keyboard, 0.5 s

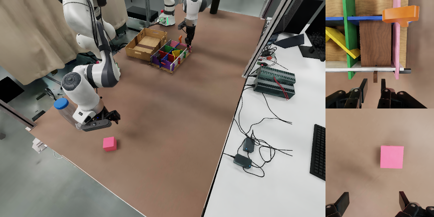R -306 695 399, 4 100 7, -98 6 -21, 87. L 219 739 1234, 2 100 0, 55 -1 83, 28. Camera 858, -2 81 59, 100 2 0

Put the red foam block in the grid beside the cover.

R> a12 f30 s22 k2 e2
